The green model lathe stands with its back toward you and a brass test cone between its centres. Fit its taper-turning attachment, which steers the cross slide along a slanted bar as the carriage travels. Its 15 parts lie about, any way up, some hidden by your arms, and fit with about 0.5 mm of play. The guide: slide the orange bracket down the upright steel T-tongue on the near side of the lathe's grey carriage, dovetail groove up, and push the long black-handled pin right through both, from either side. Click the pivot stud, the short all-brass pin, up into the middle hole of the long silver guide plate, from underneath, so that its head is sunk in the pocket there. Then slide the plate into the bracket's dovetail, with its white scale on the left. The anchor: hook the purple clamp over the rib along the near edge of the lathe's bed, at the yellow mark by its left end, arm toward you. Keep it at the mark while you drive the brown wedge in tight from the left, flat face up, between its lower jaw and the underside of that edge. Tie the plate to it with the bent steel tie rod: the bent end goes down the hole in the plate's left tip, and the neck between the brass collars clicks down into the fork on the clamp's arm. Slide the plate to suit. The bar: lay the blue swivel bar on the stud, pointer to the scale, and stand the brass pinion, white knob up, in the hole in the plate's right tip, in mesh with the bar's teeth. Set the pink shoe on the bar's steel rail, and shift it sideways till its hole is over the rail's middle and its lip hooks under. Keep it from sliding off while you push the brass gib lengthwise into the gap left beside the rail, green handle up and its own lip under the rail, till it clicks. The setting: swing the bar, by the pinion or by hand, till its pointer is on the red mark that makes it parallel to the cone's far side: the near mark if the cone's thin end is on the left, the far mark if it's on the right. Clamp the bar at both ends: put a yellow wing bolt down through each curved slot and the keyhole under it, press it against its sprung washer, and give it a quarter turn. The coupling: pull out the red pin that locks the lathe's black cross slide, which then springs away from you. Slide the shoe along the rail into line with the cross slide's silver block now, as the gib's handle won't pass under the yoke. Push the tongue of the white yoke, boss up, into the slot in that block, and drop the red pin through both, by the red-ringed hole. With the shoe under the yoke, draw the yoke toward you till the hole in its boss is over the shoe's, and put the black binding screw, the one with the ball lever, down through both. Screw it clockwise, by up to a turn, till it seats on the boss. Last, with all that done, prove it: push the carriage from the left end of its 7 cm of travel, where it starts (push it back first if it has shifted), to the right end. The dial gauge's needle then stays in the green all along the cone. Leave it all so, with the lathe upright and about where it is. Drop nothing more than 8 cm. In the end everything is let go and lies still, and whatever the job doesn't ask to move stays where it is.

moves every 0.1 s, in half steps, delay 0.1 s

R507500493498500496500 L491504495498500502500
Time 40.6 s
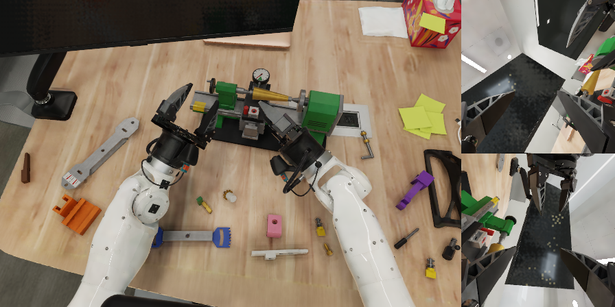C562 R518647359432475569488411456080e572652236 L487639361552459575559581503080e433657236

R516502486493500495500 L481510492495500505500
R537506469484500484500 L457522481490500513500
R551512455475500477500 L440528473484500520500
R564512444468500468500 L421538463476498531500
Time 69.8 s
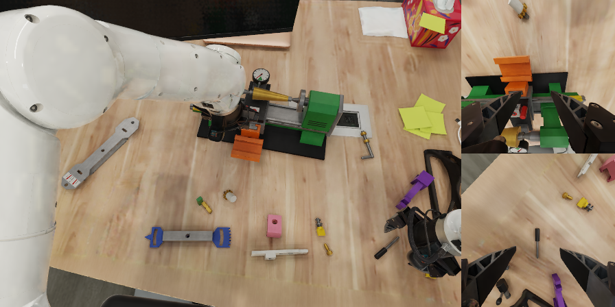C562 R596687289487599507444487582080e615588214 L498672363508596526404501529054e455556301

R480502486 L378502495500512502500
R493502493 L378506495498512500500
R499500494 L378508495498512500500
L375510497500512500495
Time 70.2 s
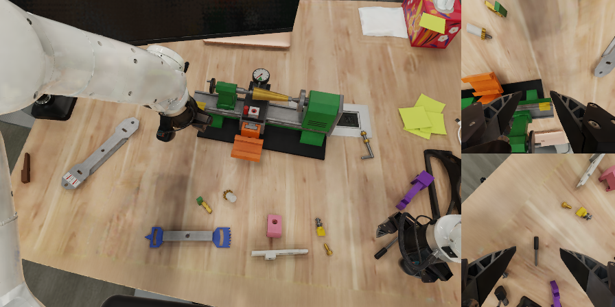C562 R592688287487599507443487581080e614588213 L473673362511596525408500539053e441552300

L377514497500512500495
L376516495500512500500
L378518495500514500500
L377520499500512502500
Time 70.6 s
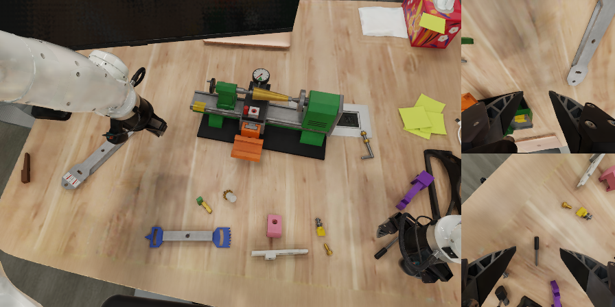C562 R592687287487599507443487581080e614588213 L449676361514596524413500549048e428553298

L377524499500512502500
L383530496500510502500
L387532496500510502500
L407530497498508500500
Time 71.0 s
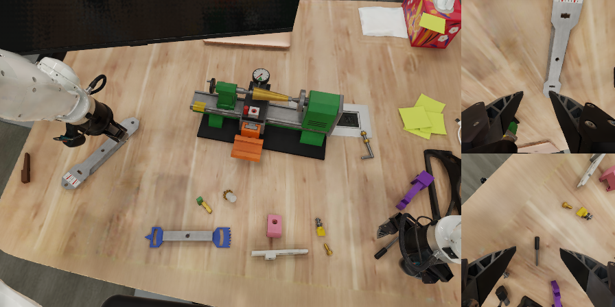C562 R592688286487599507443487581080e614588213 L426681361516596523418500557048e419557297

L423528499498504500500
L452520500
L468514498500502502500
L486506500
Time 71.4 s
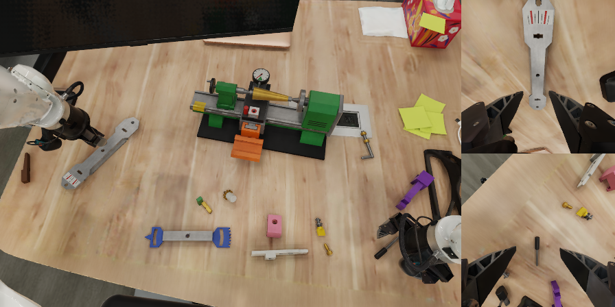C562 R592688286487599507443487581080e614588213 L413685361516596521420500560048e414563297

L494504499
hold
hold
R500510502496498499483
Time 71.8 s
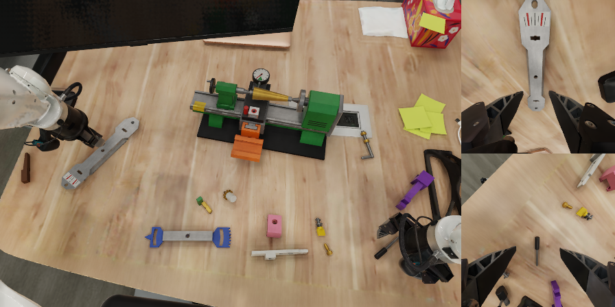C562 R592688286487599507443487581080e614588213 L412686361516596521420500560048e414563297

R501518506493498495483
R497532510489496491473
R495538511487494490481
R493528509491496493490
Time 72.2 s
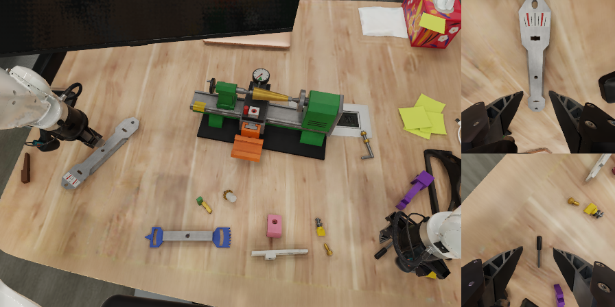C562 R593692287492600501442495581051e615589218 L412686360516596521420500560048e414563297

R493524507496498497481
R496526502498498498482
R496524502498498500490
R496518502
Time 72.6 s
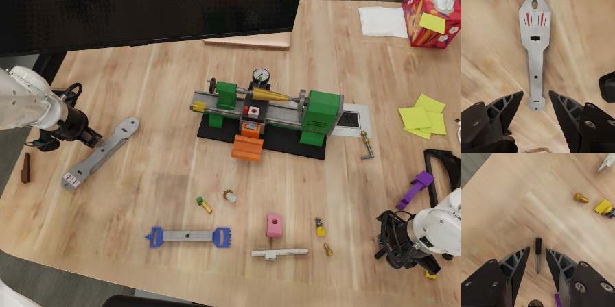C562 R592697288494600497441499580028e615591225 L412686360516596521420500561048e414564297

R496516502
R496516500
R498516500
R498512502
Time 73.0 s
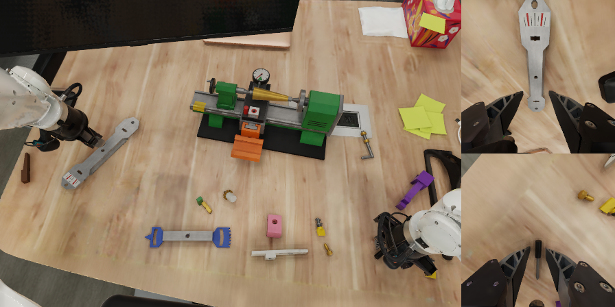C562 R592700288494600497440499580028e615592226 L412686360516596521420500561048e414564297

R498510502
R498510502
R498508500500500500473
R498504500500500500473
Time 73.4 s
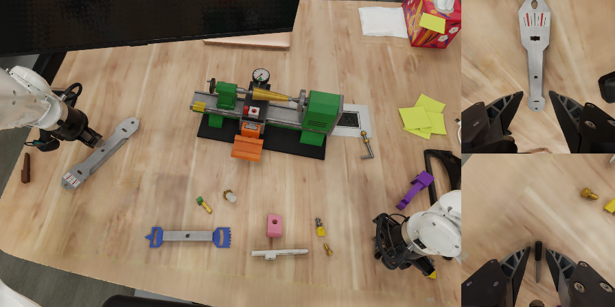C562 R592702288494600497440499580021e615593227 L412686360516596521420500561048e414564297

R498502502500500500487
R498500502500500500490
R498500502500500500490
R498500502500500500490
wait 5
R498490502
R498478502
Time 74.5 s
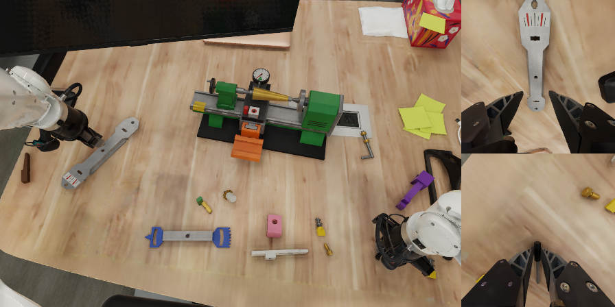C562 R592702288495600496440500580011e615593227 L412686360516596521420500561048e414564297

R492456513502494500490
R487442524504490498490
R466450554505472495490
R449466577505454493490
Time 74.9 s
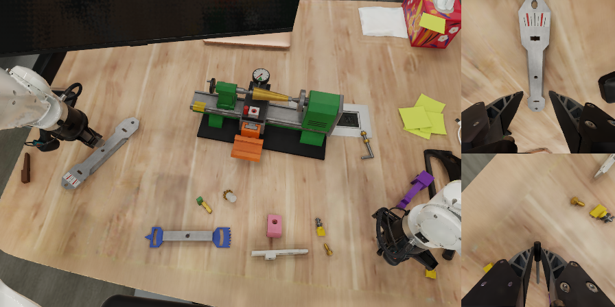C562 R590694290496600496435501576011e615592228 L412686360516596521420500561048e414564297

R438476586505442491490
R442478584505440491490
R445480577505438491490
R448482573505438489490
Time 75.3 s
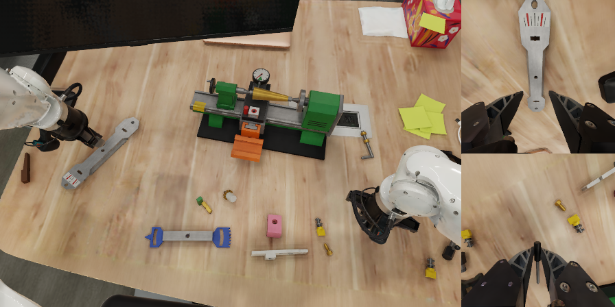C562 R580689305504600498411504545011e613594242 L412686360516596521420500561048e414564297

R450482569505440489490
R450482567505440489490
R449482565505438491490
R449482563505438491490e474508552
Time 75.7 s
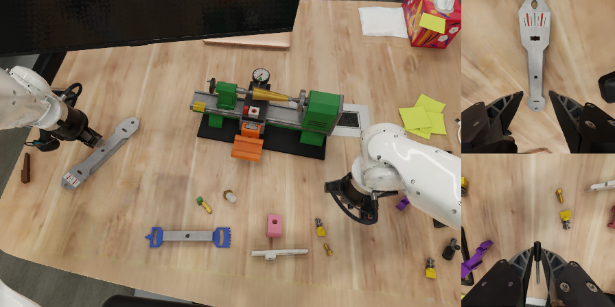C562 R571686318511599504401511502011e608594255 L412686360516596521420500561048e414564297

R453482562505440491490
R450488556503440492490
R452488554503440490490
R456472570506440487490
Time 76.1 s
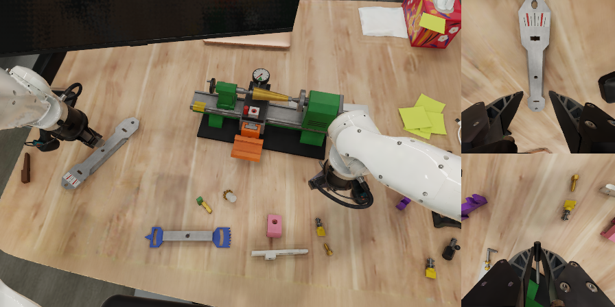C562 R562686328513599511410516460011e602592265 L412686360516596521420500561048e414564297

R456460584510438487490
R451464579509438489490
R448472573505440489490e430440553
R448476573504442487490e416434555
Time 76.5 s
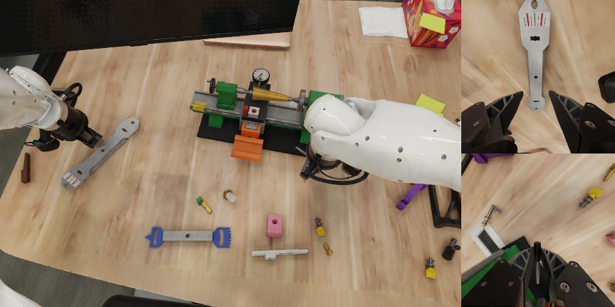C562 R553682341513597520437524426011e591580277 L412686360516596521420500561048e414564297

R446468583508444487490
R440468586507448489490
R457494562503464492490
R471514540503480494490
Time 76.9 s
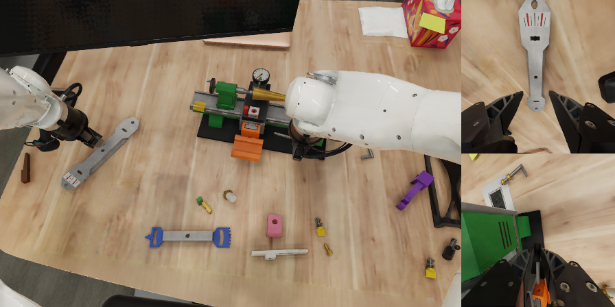C562 R543678356511596528469529409011e577571286 L412686360516596521420500561048e414564297

R486528514500492498490
R494528501e481508510
R500516498e489500505
hold
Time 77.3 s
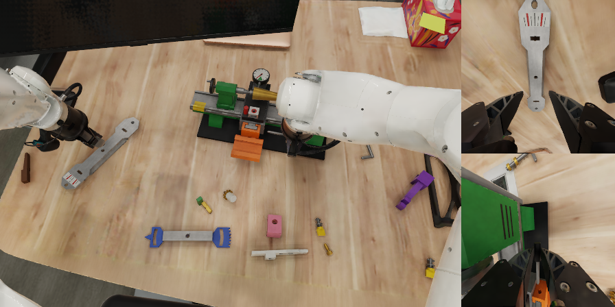C562 R541682359510595528475530408011e571573289 L412686360516596521420500561048e414564297

R498498502
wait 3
R492498503502498500490
R486498504502496502490
R484500502
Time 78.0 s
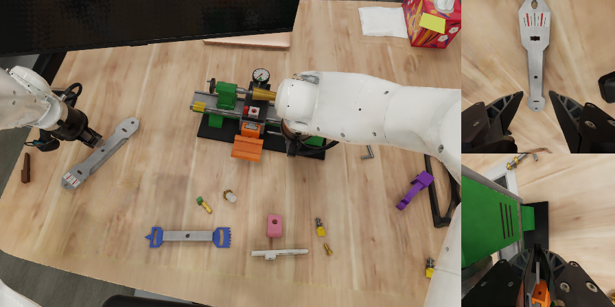C562 R540682359510595529476531408011e570573289 L412686360516596521420500561048e414564297

R486500502500496502490
R484500502
R486502502
R492502501
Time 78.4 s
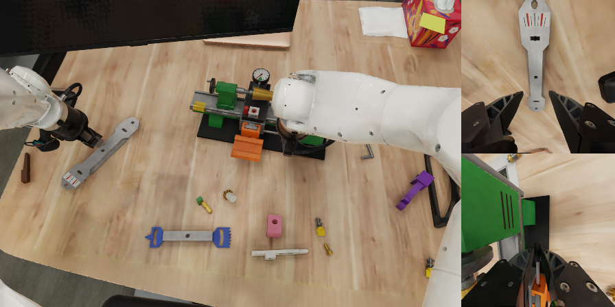C562 R537682360508595530478531408011e569573290 L412686360516596521420500561048e414564297

R498504498
R500502498
R500504496
R500504496
R500502496
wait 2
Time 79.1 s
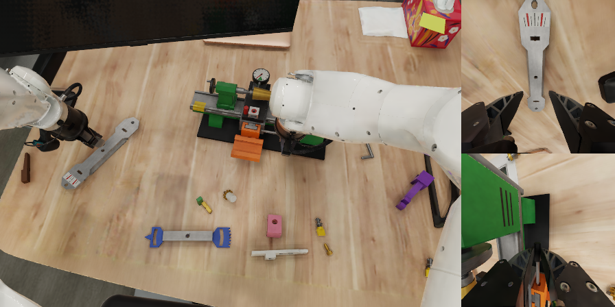C562 R536682360508595530478531408011e569573290 L412686360516596521420500561048e414564297

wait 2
R500502500
R498502498
R496502500
R494500501500502498490
R492500503
R490500503
R492500503
